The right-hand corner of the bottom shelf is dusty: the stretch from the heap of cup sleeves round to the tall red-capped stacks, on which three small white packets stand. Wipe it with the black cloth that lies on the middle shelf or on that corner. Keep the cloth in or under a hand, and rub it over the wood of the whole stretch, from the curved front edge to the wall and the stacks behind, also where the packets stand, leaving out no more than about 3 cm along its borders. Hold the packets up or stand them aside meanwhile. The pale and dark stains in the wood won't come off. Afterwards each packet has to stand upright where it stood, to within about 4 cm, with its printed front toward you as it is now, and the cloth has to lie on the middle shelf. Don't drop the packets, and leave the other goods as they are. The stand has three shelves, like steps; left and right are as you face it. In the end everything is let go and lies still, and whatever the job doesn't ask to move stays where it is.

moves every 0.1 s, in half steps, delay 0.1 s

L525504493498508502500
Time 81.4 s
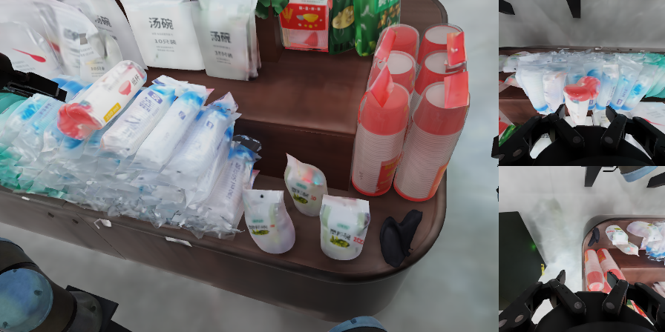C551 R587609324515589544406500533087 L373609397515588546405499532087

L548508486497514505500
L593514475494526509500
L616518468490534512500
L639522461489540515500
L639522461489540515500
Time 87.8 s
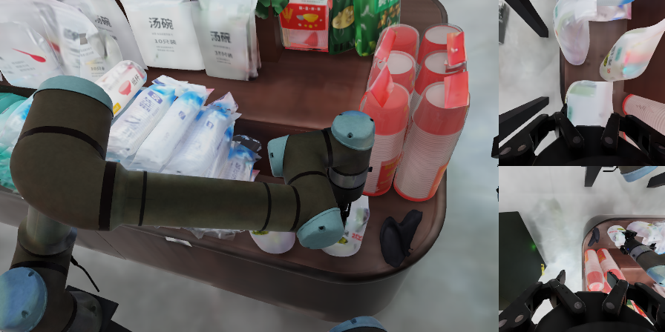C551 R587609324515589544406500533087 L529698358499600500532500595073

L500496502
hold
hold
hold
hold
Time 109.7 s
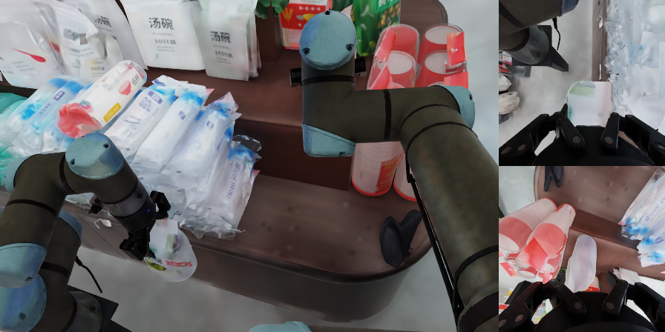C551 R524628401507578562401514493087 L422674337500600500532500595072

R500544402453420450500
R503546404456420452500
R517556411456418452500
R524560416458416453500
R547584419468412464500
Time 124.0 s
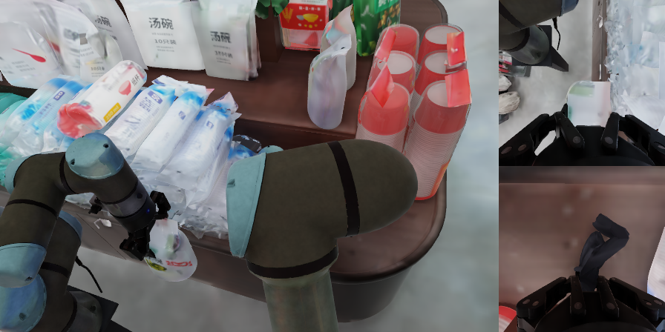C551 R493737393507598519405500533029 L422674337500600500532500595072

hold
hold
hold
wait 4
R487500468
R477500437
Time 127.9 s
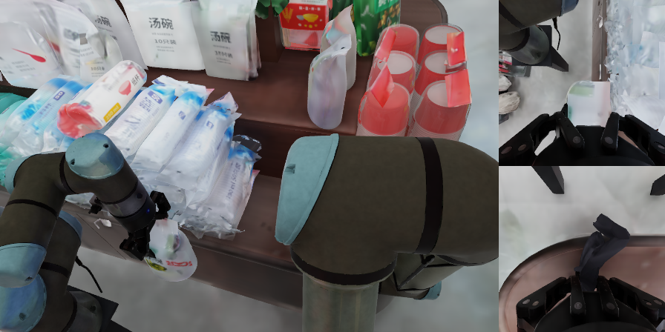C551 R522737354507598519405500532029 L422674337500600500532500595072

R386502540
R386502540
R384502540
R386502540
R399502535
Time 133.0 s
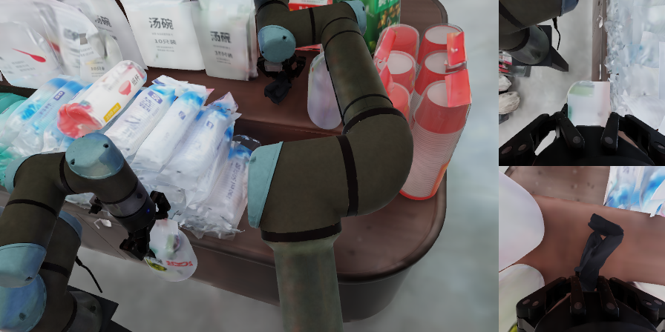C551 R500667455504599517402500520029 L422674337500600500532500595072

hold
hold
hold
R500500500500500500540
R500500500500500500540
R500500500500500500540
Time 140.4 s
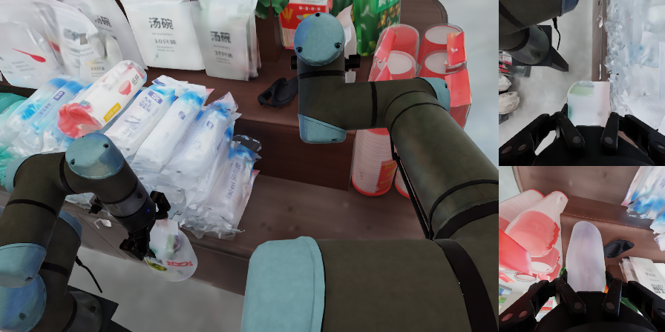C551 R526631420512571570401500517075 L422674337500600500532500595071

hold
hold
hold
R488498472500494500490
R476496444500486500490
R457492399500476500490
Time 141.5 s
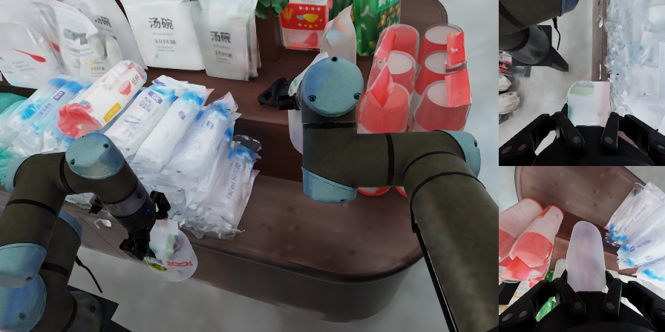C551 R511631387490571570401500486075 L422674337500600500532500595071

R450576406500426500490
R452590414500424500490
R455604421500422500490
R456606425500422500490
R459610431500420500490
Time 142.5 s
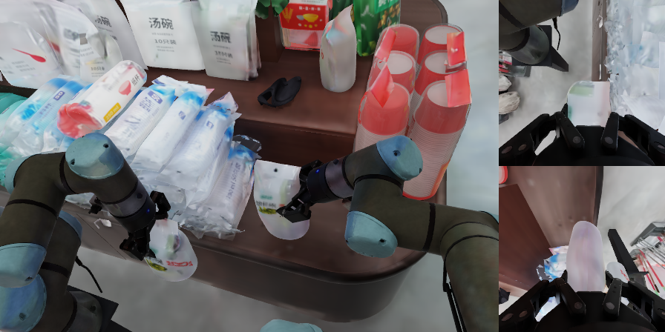C551 R492679358433571521471500404075 L422674337500600500532500595071

R475628519500472502490
R475608519500478500490
R475578519500490500490
R475562517
R480542514
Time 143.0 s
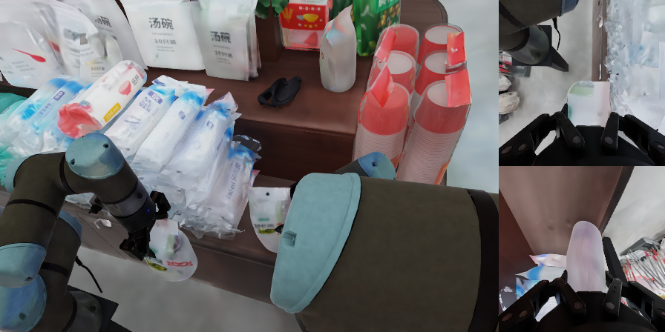C551 R487702362430571511485500401075 L422674337500600500532500595071

R484532511
R491516506
R496508501
hold
hold
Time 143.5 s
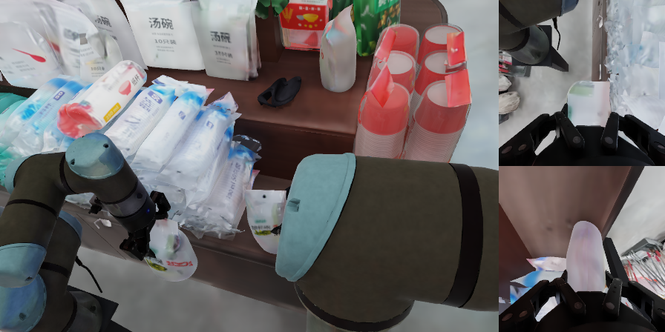C551 R485706364430571511485500401075 L422674337500600500532500595071

R500500498500500500514
R500500498500500500513
R500500498500500500513
R500500500500500500508
hold
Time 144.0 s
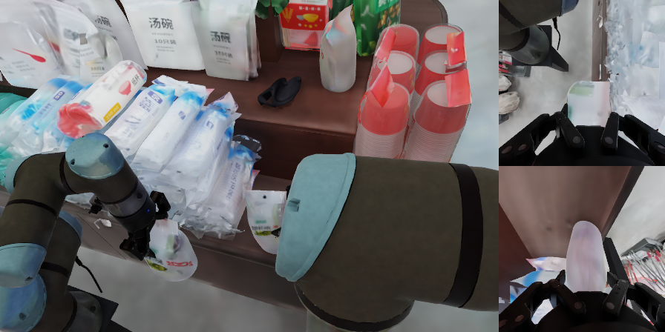C551 R485706364430571511485500401087 L422674337500600500532500595071

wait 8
R520480496500504500500
R539460490500508500500
R560438486500512500500
R565430487500512500500
R558410503500522500500
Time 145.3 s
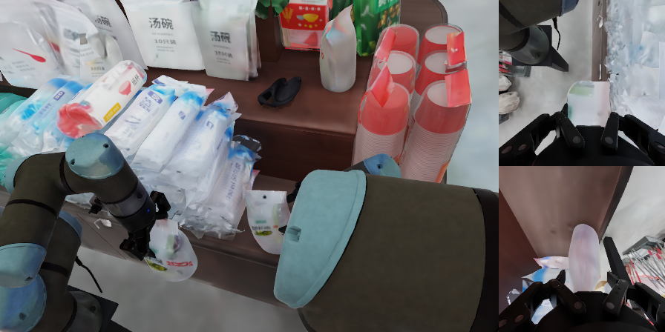C551 R494697362431571515479500402087 L422674337500600500532500595071

R544398517500530500500
R526380536500540500500
R517372545500542500500
R513364554500546500500
R515366552500546500500
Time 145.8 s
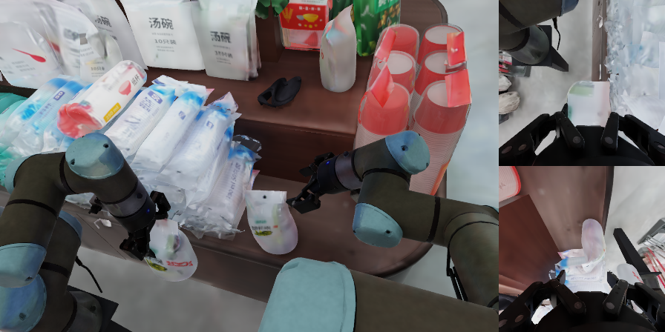C551 R500670370439571534451500413087 L422674337500600500532500595071

R515366552500546500500
R515364552500546500500
R519370562500548500500
R522376569500548500500
R532392587500554500500
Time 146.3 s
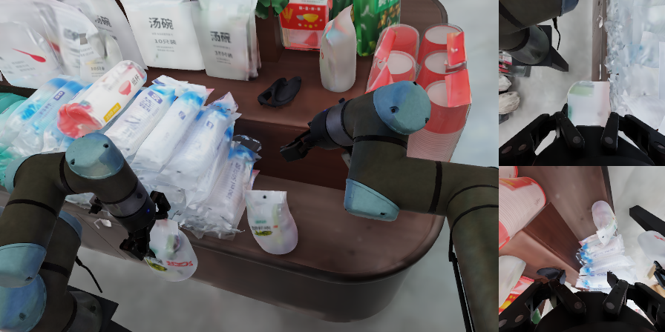C551 R505640383456571555422500437087 L422674337500600500532500595071

R540404598500558500500
R552432614500562500500
R557446621500562500500
R560468626500562500500
R561478628500560502500
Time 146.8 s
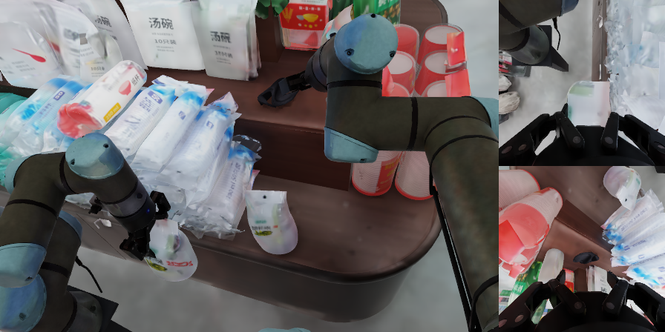C551 R516623409487571569402500481087 L422674337500600500532500595071

R563486628500558500500
R563484630500558500500
R562488624500556500500
R560492623500556500500
R544514595500536500500
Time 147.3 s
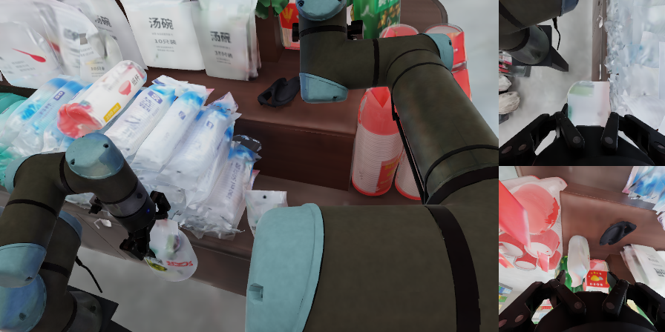C551 R531620438519571568403500526087 L422674337500600500532500595071

R529532574500518500500
R513530536
R508512517
hold
hold
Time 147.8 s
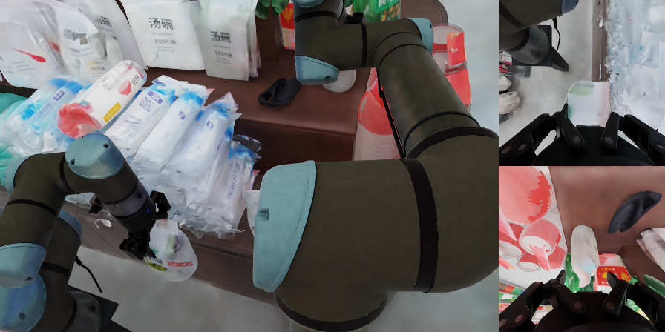C551 R535624447524571567406500533087 L422674337500600500532500595071

hold
R506516517
R511530533500498500500
R515542546
R515544546
R515542542
R512538538
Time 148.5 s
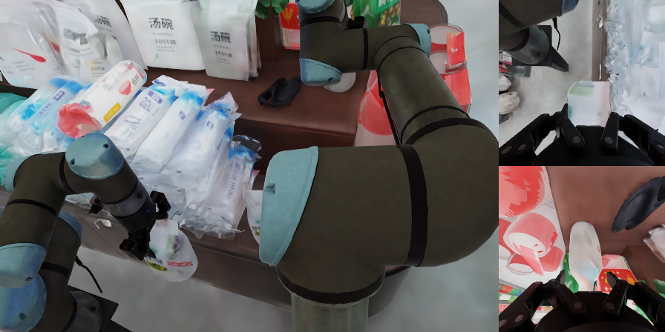C551 R538633456523571567406500533087 L422674337500600500532500595071

R510532531
R510528529
R505516515500498500460
R502506508500498500460
R500500500500498500460
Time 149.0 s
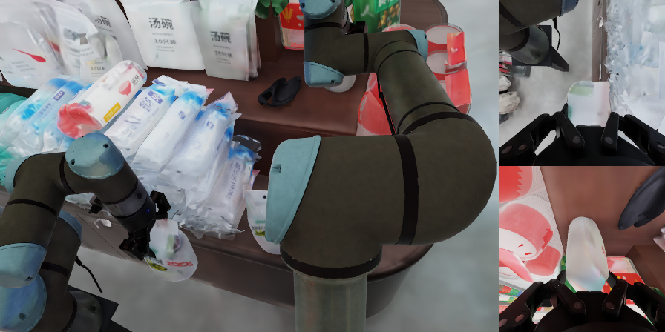C551 R539637460523570567405500532076 L422674337500600500532500595071

R500504500498500500460
R500504500498500500460
R500504500498500500460
hold
hold
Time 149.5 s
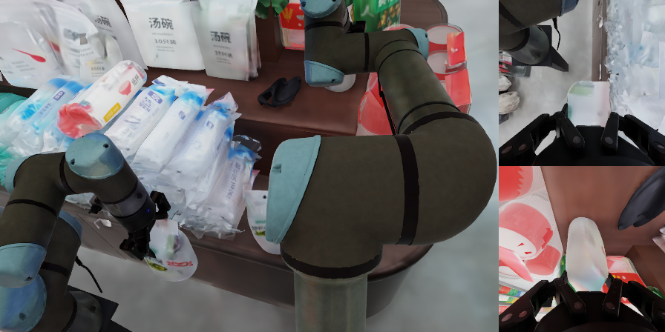C551 R539637460523571567405500532076 L422674337500600500532500595071

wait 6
R499486494
R496470489
R494456483
R493446485
R494462491
R497478496
R498490500
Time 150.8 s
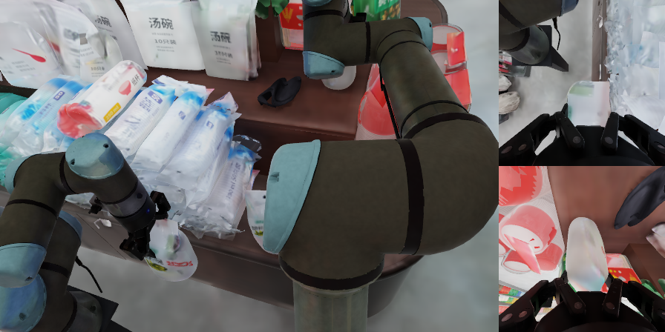C551 R538630458522571566405500532076 L422674337500600500532500595071

R498490500
R498490500
R498490500
R500492500
R500494500
hold
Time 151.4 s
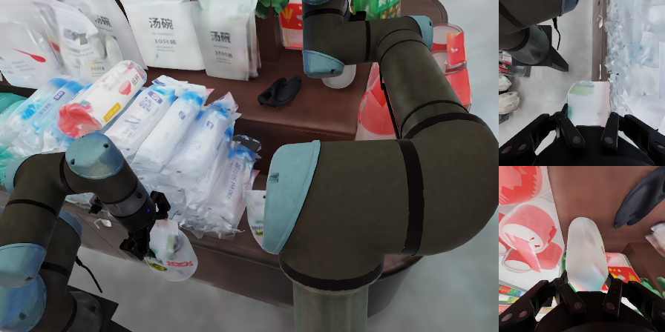C551 R538629458522571567405500532076 L422674337500600500532500595071

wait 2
R490498473500498500490
R481498447500496500490
R462496406500490500490
R454496383500488500490
R446496364500484500490
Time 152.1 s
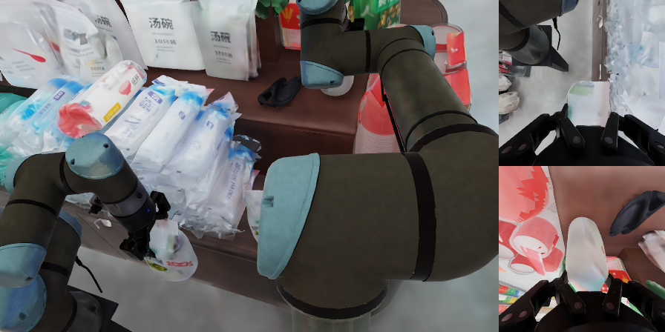C551 R533628443519571568404500527076 L422674337500600500532500595071

R448496364500486500490
R448496364500484500490
R448494364500486500490
R448496364500484500490
R446496364500486500490
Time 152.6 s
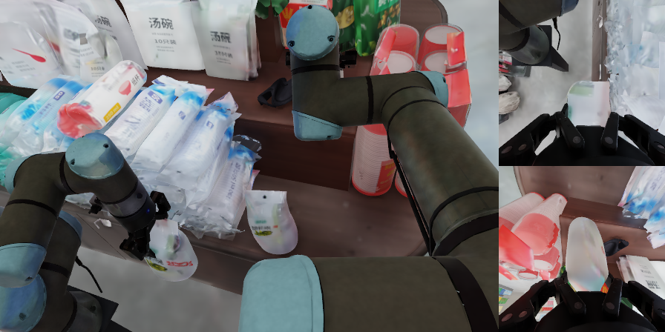C551 R521627412511571570401500516076 L422674337500600500532500595071

R448512366500484500490
R451526367500484500490
R466556403500460500490
R477574439500440500490
R496602480500424500490
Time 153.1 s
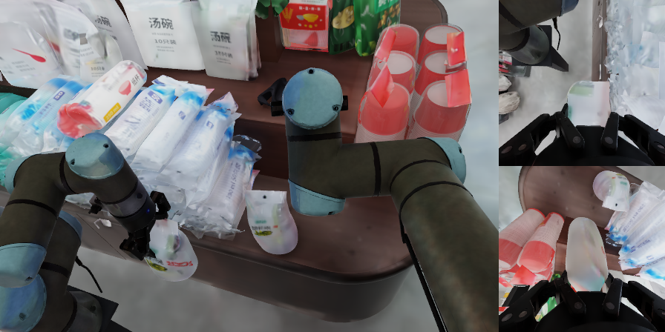C551 R512635387493571570400500491076 L422674337500600500532500595071

R501616494500424500490
R507628507500422500490
R506630509500422500490
R502632512500430500490
R498634513500440500490
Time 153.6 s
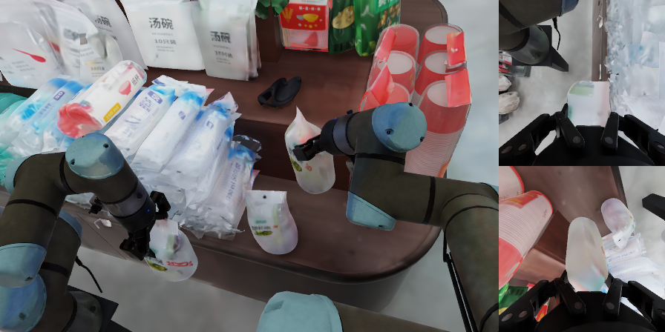C551 R512662387454571554424500435076 L422674337500600500532500595071

R491638518500456500490
R486644521500464500490
R484634520500474500490
R483620518500476500490
R491594514500486500490
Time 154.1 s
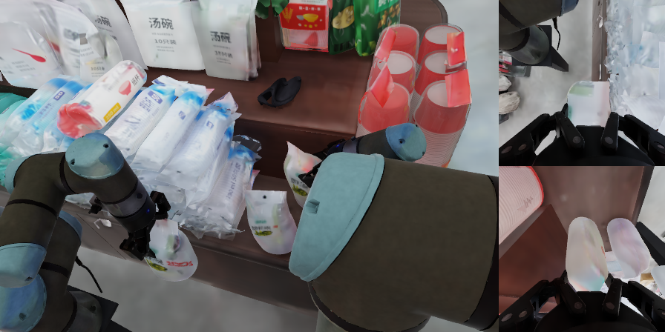C551 R509692391441571539445500416076 L422674337500600500532500595071

R497578513500494500490
R502554508
R501540506
R500520502
R500510502
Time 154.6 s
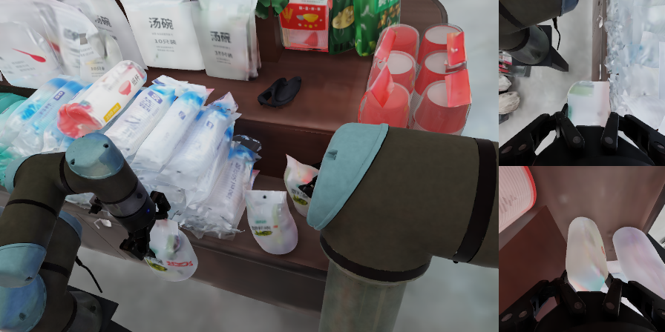C551 R509704393440571538447500415076 L422674337500600500532500595071

hold
hold
R500504498
R500504498
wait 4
R500500500500500500514 L527502494
R500500500500500500512 L553506489
R500500500500500500512 L596510482
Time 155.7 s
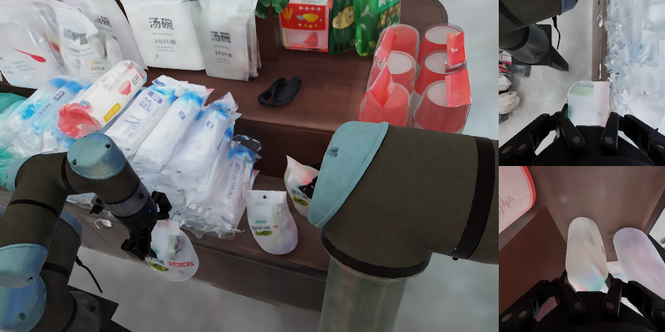C551 R509705394440571537447500415084 L428675336500600500532500595071

R500500500500500500507 L616514480
R518480488 L636516478
R536458476 L638518476
R556434466 L640518476
R560428463 L638518476
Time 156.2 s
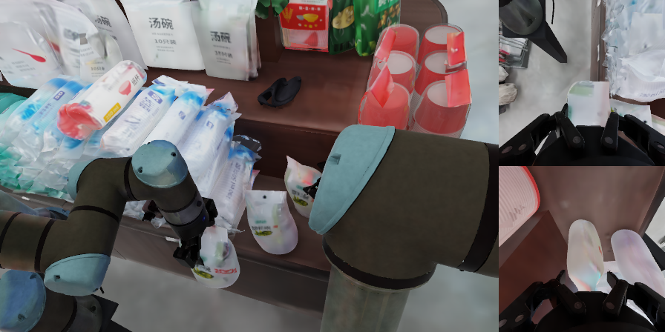C551 R514699390440571537447500415087 L455678331500600500532500595071

R573426457 L639518480
R580426453 L640518484
R597428444 L638520498
R604426438 L637524511
R611426435 L632528536
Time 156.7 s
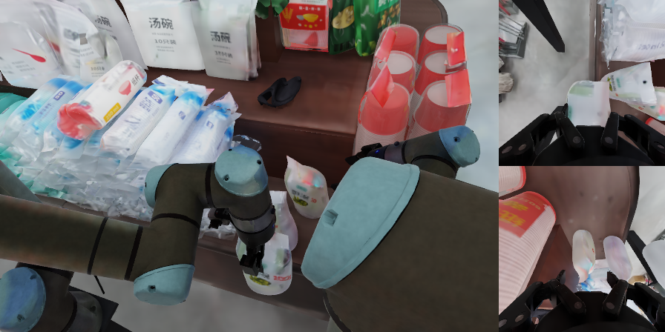C551 R534683378440571537447500415087 L487682329500600500532500595071

R610426437 L626530550
R612426436 L616532570
R611426435 L608534580
R611424435 L604536589
R612426436 L604534589
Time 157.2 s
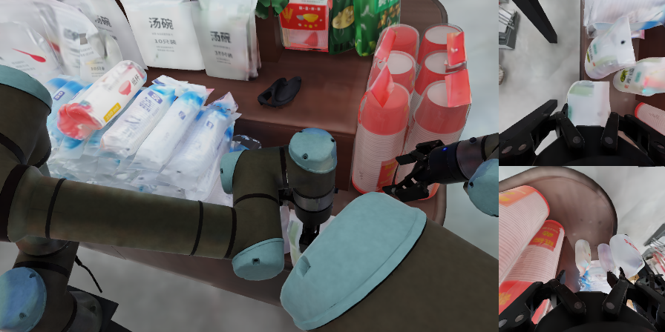C551 R559666363440571537447500415087 L514689344500600500532500595071

R610426437 L590540580
R610428437 L576544570
R589440447 L544552544
R571452459 L524554526
R536476478 L506546511
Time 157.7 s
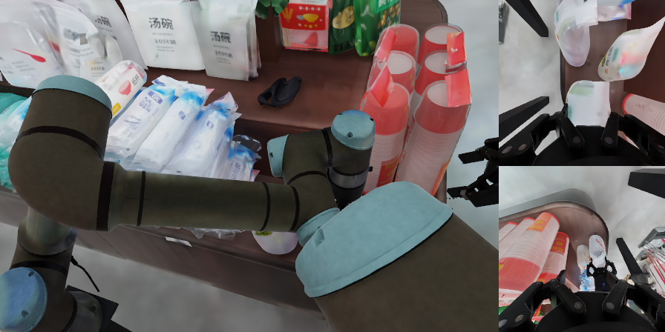C551 R581652350440571537447500415087 L529699358500600500532500595071

R516490491 L502538510
L501520506
L498510502
hold
hold
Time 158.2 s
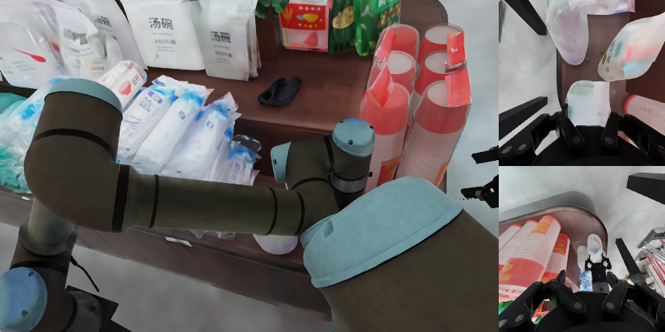C551 R583650349440571537447500415087 L530704359500600500532500595071

hold
L500506502
L500508502
L500510500
L500508500
L498508500500502500517
L498506500500502500517
L498506500500502500517
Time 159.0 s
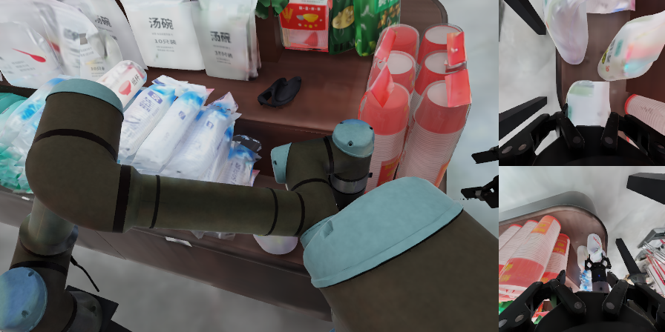C551 R583650349440571537447500415087 L530705359500600500533500594077

L498504500500500500510
hold
hold
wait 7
L500468500
L500438500
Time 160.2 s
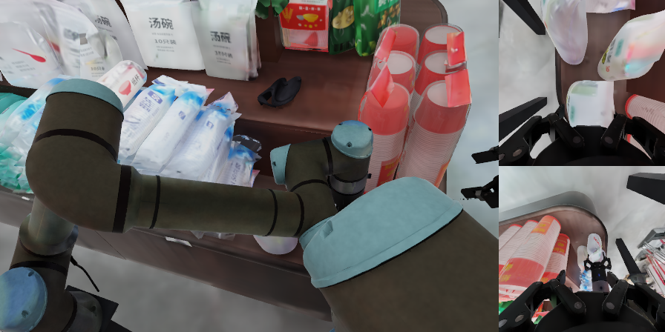C551 R583650349440571537447500415087 L529705359500600500533500594087

L502402500
L502390500
L483384485
L463384471
L437386452
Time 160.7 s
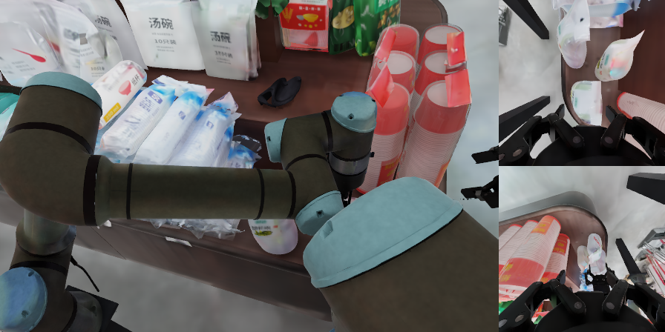C551 R583650349440571537447500415087 L526682357500600500533500594087

L423390444
L426406448
L440422457
L469456476
L487480488
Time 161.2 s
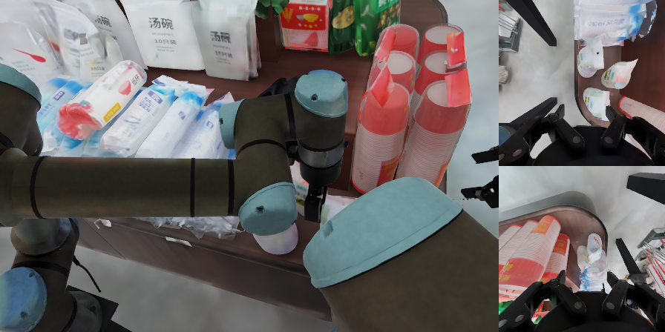C551 R583650349440571537447500415087 L512663347500600500533500594087

L500496498
hold
hold
hold
hold
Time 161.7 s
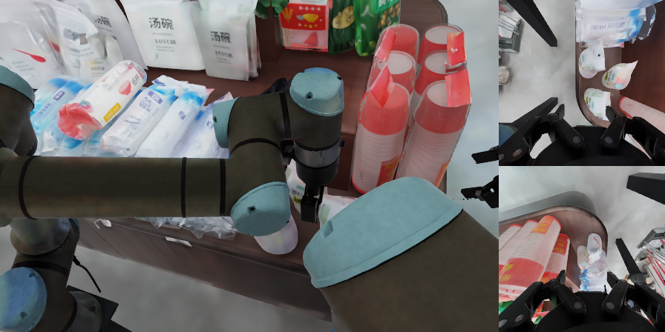C551 R583650349440571537447500415087 L512663347500600500533500594087

hold
hold
hold
hold
hold
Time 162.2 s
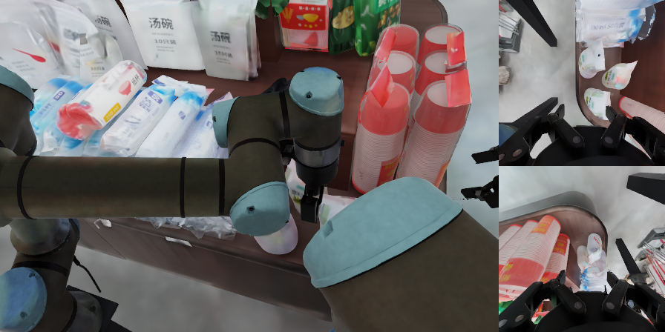C551 R583650349440571537447500415087 L512663347500600500533500594087

hold
hold
hold
hold
hold
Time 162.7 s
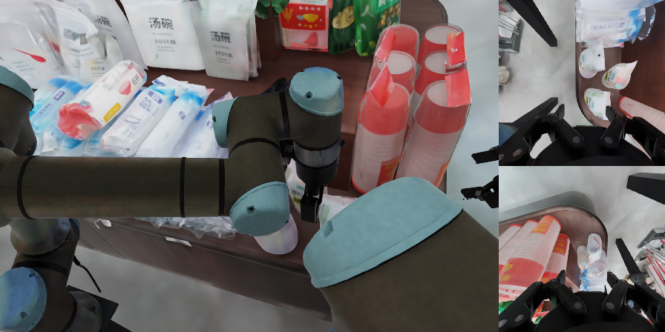C551 R583650349440571537447500415087 L512663347500600500533500594087

done
